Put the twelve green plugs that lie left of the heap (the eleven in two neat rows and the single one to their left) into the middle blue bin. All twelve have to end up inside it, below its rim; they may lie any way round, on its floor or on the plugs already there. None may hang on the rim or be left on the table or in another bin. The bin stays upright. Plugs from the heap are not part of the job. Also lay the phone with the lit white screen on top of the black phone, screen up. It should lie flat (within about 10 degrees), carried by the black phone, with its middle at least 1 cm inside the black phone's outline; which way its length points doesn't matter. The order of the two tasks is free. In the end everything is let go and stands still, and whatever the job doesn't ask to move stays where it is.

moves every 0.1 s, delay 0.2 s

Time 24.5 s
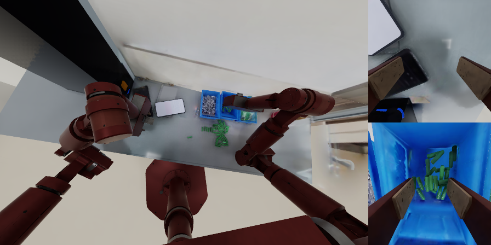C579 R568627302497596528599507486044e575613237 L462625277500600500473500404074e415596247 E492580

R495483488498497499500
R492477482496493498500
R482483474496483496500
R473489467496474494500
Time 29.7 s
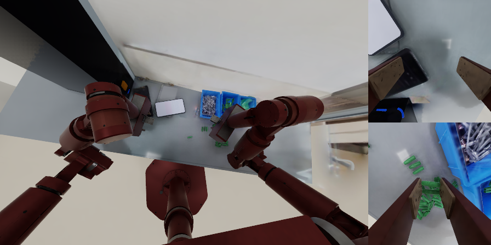C579 R546622273499600505565497576023e563610236 L462625277500600500473500404074e415596247 E492580

R532495530505542505500e492494504
R538498536506542506500e495494506
R533504534505534506500
R525510529505526504500
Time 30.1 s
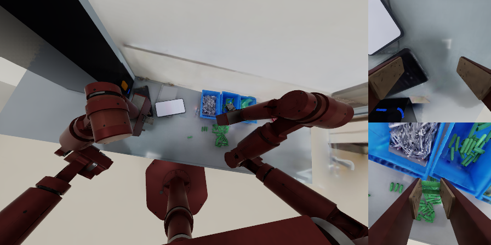C579 R557618284497599514598500519023e559607237 L462625277500600500473500404074e415596247 E492580

R513516521504515502500
R503521513503504501500e515510489
R500517507e520512493
R500511504
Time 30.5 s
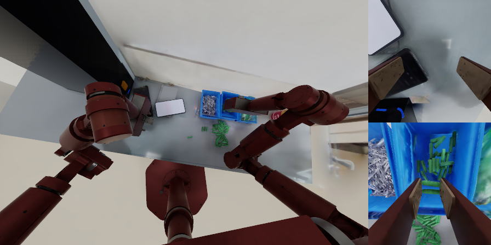C579 R566623295497598522599506486023e559607235 L462625277500600500473500404074e415596247 E492580

R500505502
Re505502500
Re505502501
hold
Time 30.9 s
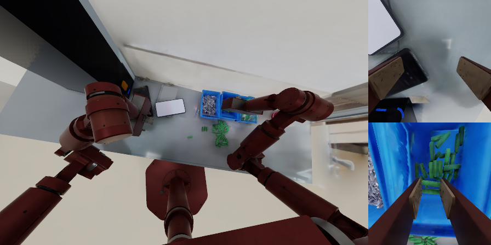C579 R566627297497598522599506486023e563610233 L462625277500600500473500404074e415596247 E492580

hold
hold
R500500501500500500518
R500500501500500500518
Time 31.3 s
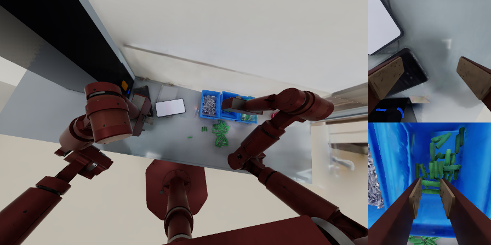C579 R566627297497597523599506486023e564610234 L462625277500600500473500404074e415596247 E492580

R500500500500501500505
hold
hold
hold
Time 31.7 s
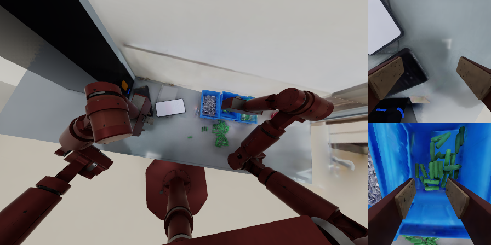C579 R566627297497597522599506485040e564610234 L462625277500600500473500404074e415596247 E492580

R501494497
R501488494499500500500
R495481487498499500500
R490476481497499500500e501495518
R473484473496499500500e491496503
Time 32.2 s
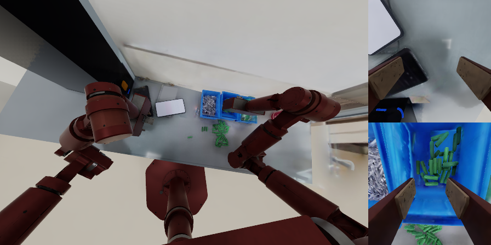C579 R566625295497598521599506485040e564610235 L462625277500600500473500404074e415596247 E492580

R460493469497498499500
R454501466496497499500
R453506466495497499500
R461516471492495499500
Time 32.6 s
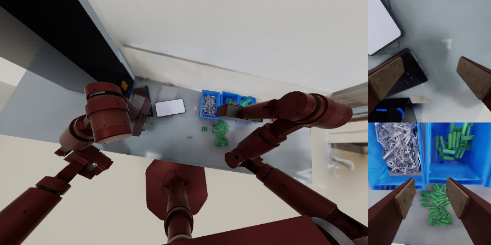C579 R553618283498599516599504488040e559607235 L462625277500600500473500404074e415596247 E492580

R471525478490494499500
R482522486491496499500
R491517492493497499500
R496509497497499499500
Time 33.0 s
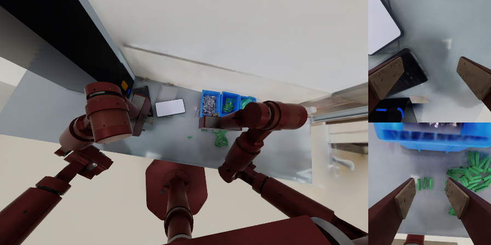C579 R538626271499600504600501494040e552607224 L462625277500600500473500404074e415596247 E492580

Re504502503
Re504502504
hold
hold
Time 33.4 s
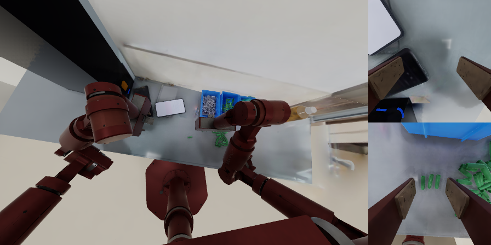C579 R536629270500600500600500496040e552607223 L462625277500600500473500404074e415596247 E492580

hold
R500501500500500500507
R500503499500500500507
R499505499
R499507499
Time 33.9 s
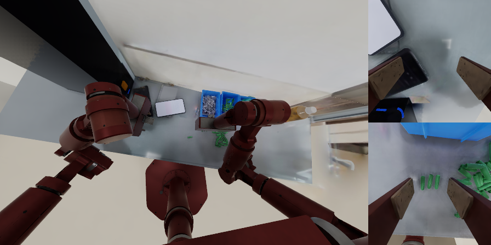C579 R536629270500600500600500496046e552607223 L462625277500600500473500404074e415596247 E492580

R499507500e509505501
R500507500e510506503
R500505500
R500503500
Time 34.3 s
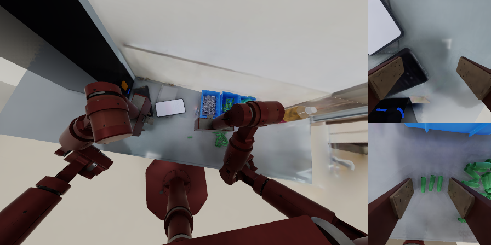C579 R536632270500600500600500495047e554608222 L462625277500600500473500404074e415596247 E492580

hold
hold
hold
hold
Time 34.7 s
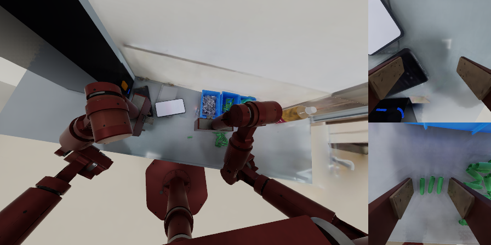C579 R536633270500600500600500496047e555609222 L462625277500600500473500404074e415596247 E492580

R500500500500501500494
R500500500500501500494
R500501500500500500488
R500500500500500500488
R500500500500500500488
R500500500500500500488
